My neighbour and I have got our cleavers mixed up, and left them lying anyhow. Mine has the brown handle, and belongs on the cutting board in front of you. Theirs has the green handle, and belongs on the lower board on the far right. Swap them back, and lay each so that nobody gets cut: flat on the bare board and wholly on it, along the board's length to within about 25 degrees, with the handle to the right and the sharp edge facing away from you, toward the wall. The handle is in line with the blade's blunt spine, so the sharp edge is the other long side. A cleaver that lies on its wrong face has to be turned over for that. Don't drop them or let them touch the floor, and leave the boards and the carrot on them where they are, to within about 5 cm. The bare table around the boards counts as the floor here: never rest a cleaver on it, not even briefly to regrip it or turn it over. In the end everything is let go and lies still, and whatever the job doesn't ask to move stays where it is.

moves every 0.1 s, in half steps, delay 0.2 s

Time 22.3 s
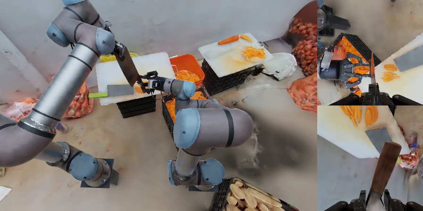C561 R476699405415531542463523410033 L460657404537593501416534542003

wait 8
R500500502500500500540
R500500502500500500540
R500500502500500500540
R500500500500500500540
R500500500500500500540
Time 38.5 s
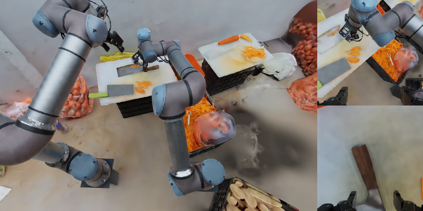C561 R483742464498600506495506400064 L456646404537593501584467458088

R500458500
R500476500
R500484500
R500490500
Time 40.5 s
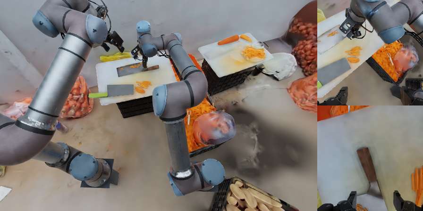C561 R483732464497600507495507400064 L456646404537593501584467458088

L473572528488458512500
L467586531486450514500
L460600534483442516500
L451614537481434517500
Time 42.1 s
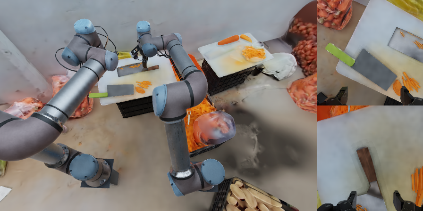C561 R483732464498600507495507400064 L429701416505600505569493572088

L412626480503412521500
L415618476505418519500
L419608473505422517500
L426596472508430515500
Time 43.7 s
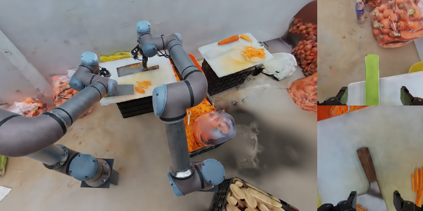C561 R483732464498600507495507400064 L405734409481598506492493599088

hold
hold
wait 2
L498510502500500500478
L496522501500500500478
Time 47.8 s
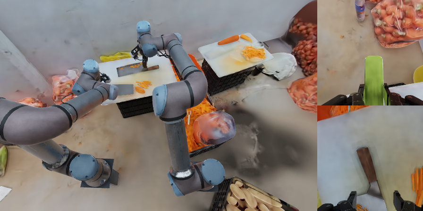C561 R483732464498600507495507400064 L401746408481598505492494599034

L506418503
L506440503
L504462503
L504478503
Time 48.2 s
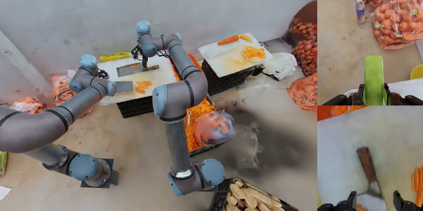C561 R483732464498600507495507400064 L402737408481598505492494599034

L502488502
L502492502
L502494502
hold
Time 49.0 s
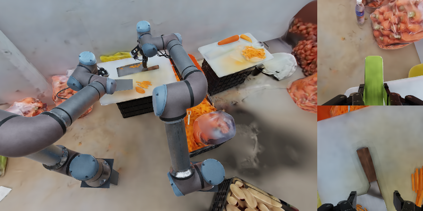C561 R483732464498600507495507400064 L402734409481598505492493599034

R507498497498504502500
R522492489491514505500
R549482476482530511500
R578470458469548517500
R605452438457568525500
R627432419444588531500
R640410401431608535500
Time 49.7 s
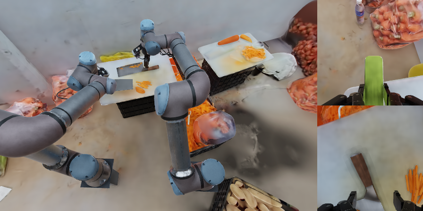C561 R487731461494600500484499401064 L402733409481598506492493599034

R646384388421624538500
R644358378411636538500
R638334377402644541500
R629314381396648540500
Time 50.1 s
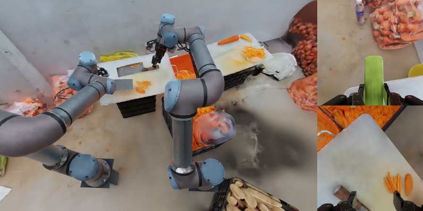C561 R503721450476595480448470420064 L402734409481598506492493599034

R619298394392650541500
R608290410390646541500
R601290429392640541500
R594298446396630542500
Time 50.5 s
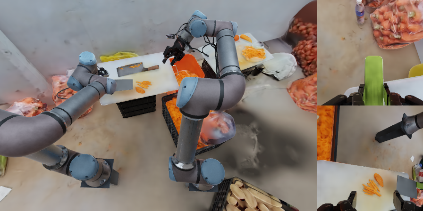C561 R519700435444576468424437482064 L402734409481598505492493599034

R587316464402616541500
R577340476415600537500
R565370486430580533500
R550406492449558524500
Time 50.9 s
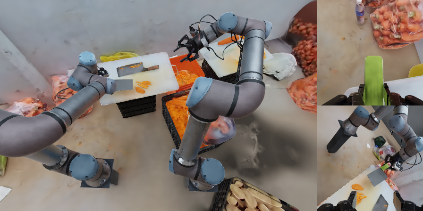C561 R531675428417552479445433550064 L402734409481598505492493599034

R533440497467538517500
R520466499480522509500
R512482500491512505500
R506492501496506501500
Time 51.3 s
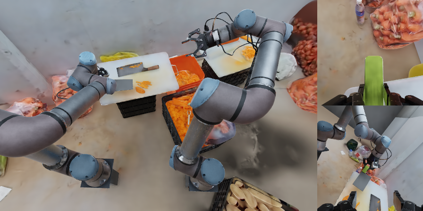C561 R537662426408538493471444578064 L402734409481598505492493599034

R504496501
hold
hold
hold
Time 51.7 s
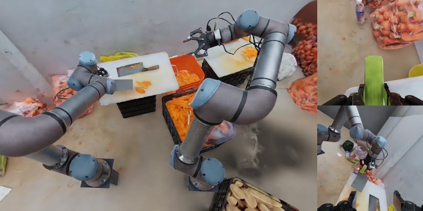C561 R538661426407537494473445579064 L402734409481598505492493599034

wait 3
L505500505
L519500517505500495490
L545496538512500490490
L575492563519498481490
L607486586529498472490
L640476608536498463490
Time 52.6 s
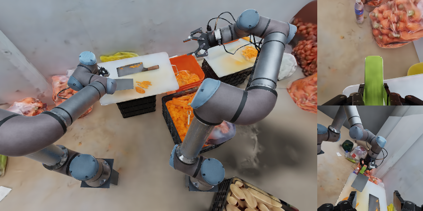C561 R538661426407537495473445579064 L405734411484598508492491599034

L670466623542498456490
L699450632545500447490
L723434634548502439490
L678444602538504452490
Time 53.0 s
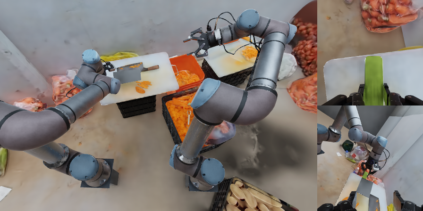C561 R538661426407537494473445579064 L422731424499597523488477597034

L693430596539506448490
L707416587540510442490
L734394581543514434490
L689412559533512445490
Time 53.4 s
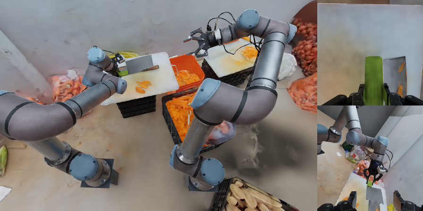C561 R538661426407537494473445579064 L442724436518591538483465592034

L701396547534516441490
L706384530534520439490
L721368514536524431490
L728356495536530429490
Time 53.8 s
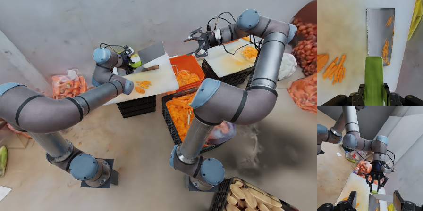C561 R538661426407537494473445579064 L470711445544574551477455586034

L674386488527524444490
L665386470527528446490
L651390454525530447490
L650388439525532447490
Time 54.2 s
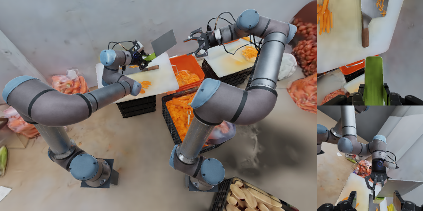C561 R538661426407537494473445579064 L492697446565554554474450582034

L641390428525534447490
L624400423522532453490
L603414426519530459490
L580432434515526468490
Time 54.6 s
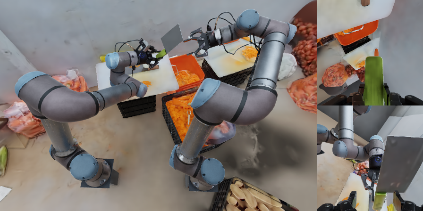C561 R538661426407537494473445579064 L512683439582530548473447580034

L557452451512518476490
L536470465507512485490
L522484479504508490490
L512492488503504496490
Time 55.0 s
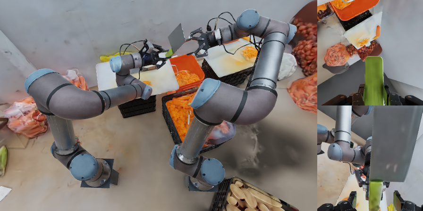C561 R538661426407537494473445579064 L521675432590516541473446580034

L507496493
L505498497
L504498499
hold
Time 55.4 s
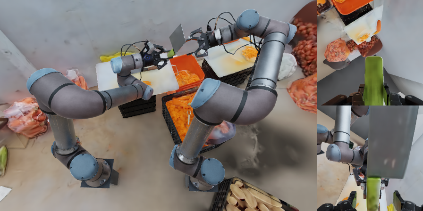C561 R538661426407537494473445579064 L522674430591515540474445580034

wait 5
R490504498
R480508499
R472512497
R466514496
R468512497
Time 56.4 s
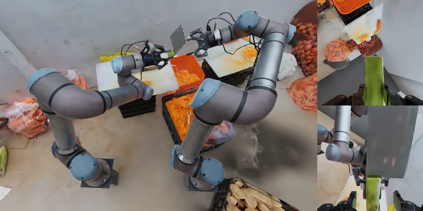C561 R537662427407537494473445579064 L523674430591514540474445579034

R470512497
R472512495
R474510496
R476510496
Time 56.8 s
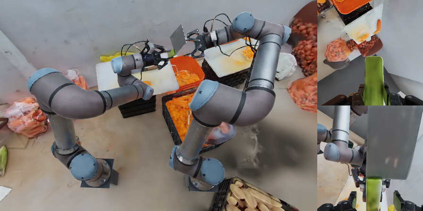C561 R534663426407537494473445579064 L523674430591514540474445579034

R478508496
R480508497
R482506497
R484506497
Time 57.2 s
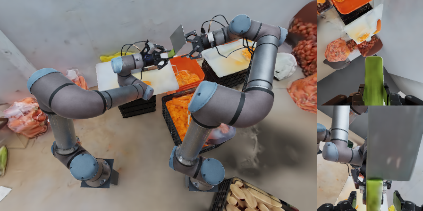C561 R531665426407537494473445579064 L523674430591514540474445579034

R484506497500498502500
R486504498
R488504498
R488504498
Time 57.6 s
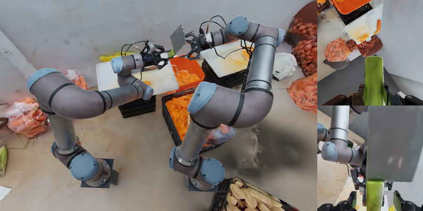C561 R529665426407537494473445579064 L523674430591514540474445579034

R490506498
R490506498
R492506499
R492504499
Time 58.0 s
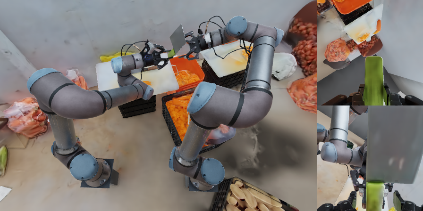C561 R527666426407537494473445579064 L523674430591514540474445579034

R492504499
R490502498
R490502498
R490502498
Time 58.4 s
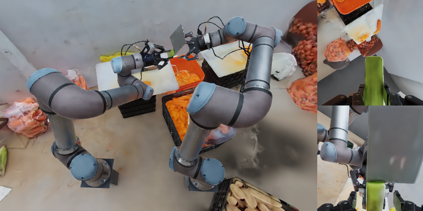C561 R527666426407536493473445579064 L523674430591514540474445579034

R490502498
R490502498
R492502499
R494500497500500498460
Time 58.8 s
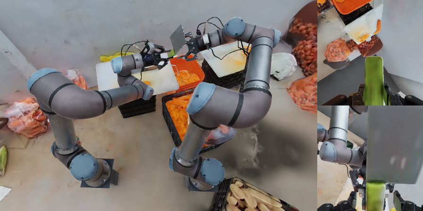C561 R526667426407536493473446579064 L523674430591514540474445579034

R496500497500500498460
R498498498500500498460
hold
R498500498500500500460
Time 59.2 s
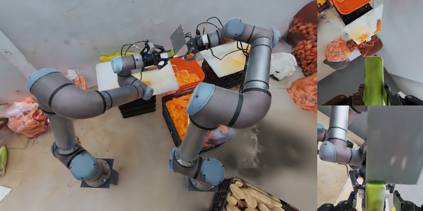C561 R525667426407537494473446579050 L523674430591514540474445579034

R500500500500500500464
R500500500500500500466
R500500500500500500466
R500500500500500500466
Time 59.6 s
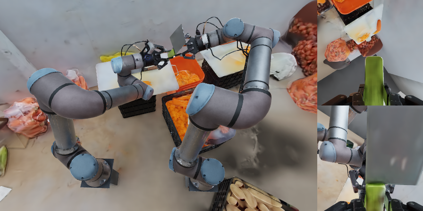C561 R525667426407537494473446579034 L523674430591514540474445579034

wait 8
L500500500500500500540
L500500500500500500540
L500500500500500500540
L500500500500500500540
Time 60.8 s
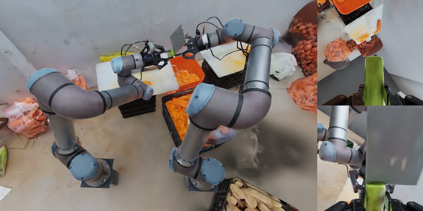C561 R525667426407537494473445579034 L523674430591514540474445579034

L500498500500500500540
L500498500500500500535
L474462488500500500520
L447424475500500500514
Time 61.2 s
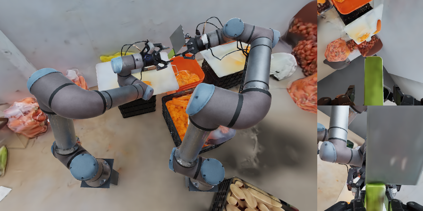C561 R525667425407537494473446579034 L523674430591514540474445579074

L447428477500500500511
L459444481
L474468488
L487486494
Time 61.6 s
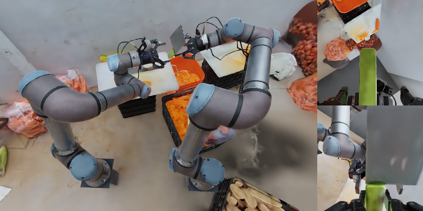C561 R525667425407537494473446579034 L518666428591514540474445579088

L492494497
L496498497
hold
hold
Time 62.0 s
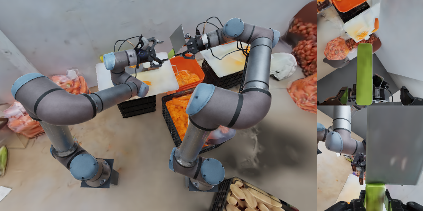C561 R525667426407537494473445579034 L516664427591514540474445579088

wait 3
R506506503
R520522513499498494490
R544548529499494484490
R575582551501490472490
R612618573501488458490
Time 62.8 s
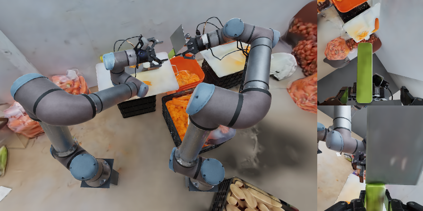C561 R526668426408538493472446579034 L516664427591514540474445579088

R652656598501488445490
R693688623501490433490
R660654601499494445490
R691672620500498435490
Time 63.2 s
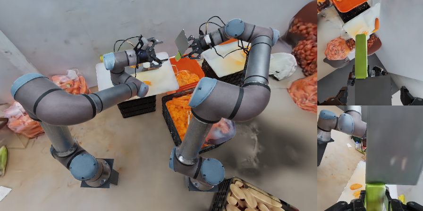C561 R540683436417554489458452577034 L516664427591514540474445579088

R644626588500500451490
R686654612502504439490
R731678635504510428490
R696648613504508438490
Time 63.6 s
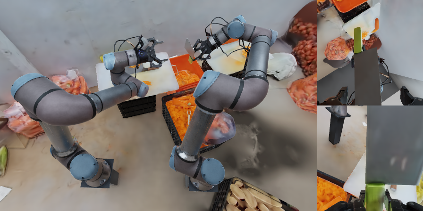C561 R559700447431571488448462576034 L516664427591514540474445579088

R739666634504516426490
R680620598503514446490
R726638618507520434490
R672602589506518450490
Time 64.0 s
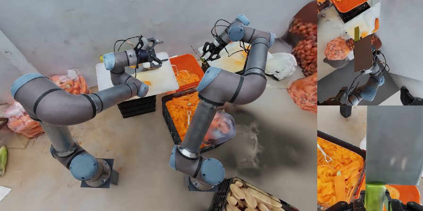C561 R587722464455589492442478578034 L516664427591514540474445579088

R720620607508524437490
R669590580508520451490
R713602596510528439490
R745606601516536430490
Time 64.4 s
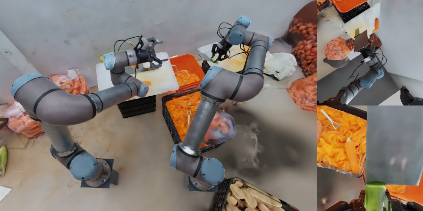C561 R611736476477597497445490583034 L516664427591514540474445579088

R703584582514532441490
R722582581516536438490
R721574573519540436490
R722568567521542436490
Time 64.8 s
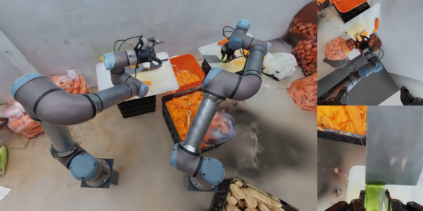C561 R636747487503600503454498589034 L516664427591514540474445579088

R708558554520542440490
R676544541519538448490
R630530525514528462490
R583518516510518475490
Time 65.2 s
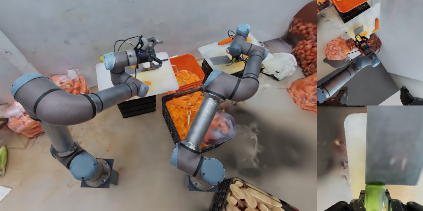C561 R662756495529595508470501595034 L516664427591514540474445579088

R547510508507510485490
R524504504503506492490
R512502502
R506500501
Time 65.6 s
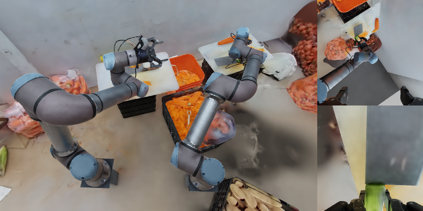C561 R672758497540591510477500597034 L516664427591514540474445579088

hold
hold
hold
hold
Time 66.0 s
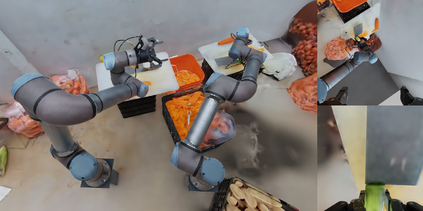C561 R673758497540591510477500597034 L516664427591514540474445579088

hold
R500512500
R500524500
R500532500
R498542498
R498546498
R498546498
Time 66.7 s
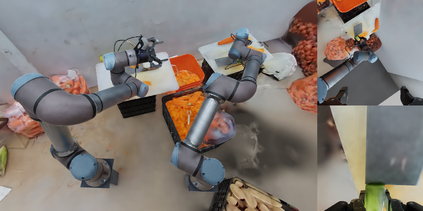C561 R673760497541591510478499597034 L516664427591514540474445579088

R498544500
R498540500
R498534500
R498530500
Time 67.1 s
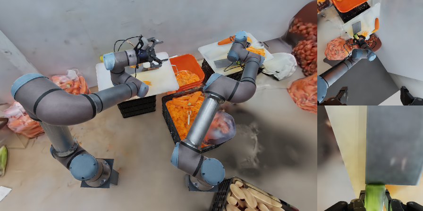C561 R673765497541591510478499597034 L516664427591514540474445579088

R498522500
R498516500
R498512500
R498508498
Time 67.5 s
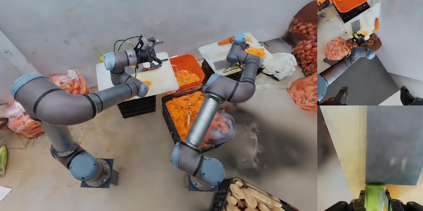C561 R673768497541591510478499597034 L516664427591514540474445579088

R498504498500500500531
R498502500500500500531
R498498500500500500531
R500496500500500500531
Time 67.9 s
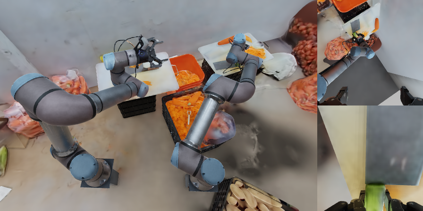C561 R673769497541591510478500597034 L516664427591514540474445579088

R500494500500500500524
R500494500500500500510
R494458499
R490424498
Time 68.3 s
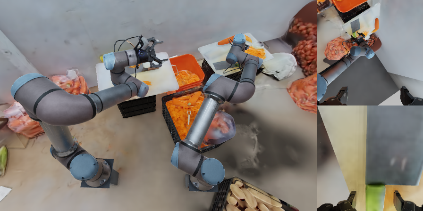C561 R673770496540591510478500597065 L516664427591514540474445579088

R484390497
R480368497
R480356497
R480350497
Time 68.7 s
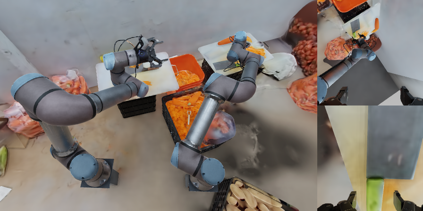C561 R671761496540591509478500597065 L516664427591514540474445579088

R484384497
R488418498
R494452499
R496474499
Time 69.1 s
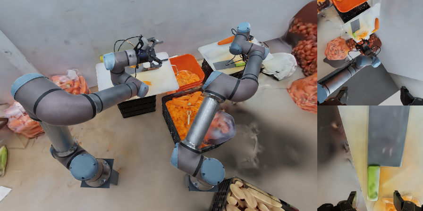C561 R669745496540591509478500597065 L516664427591514540474445579088

R498486502
R500492502
R500494502
hold
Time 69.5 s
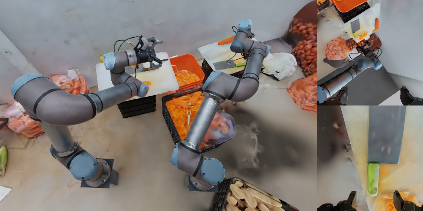C561 R669742496540591509478500597065 L516664427591514540474445579088

hold
hold
hold
hold
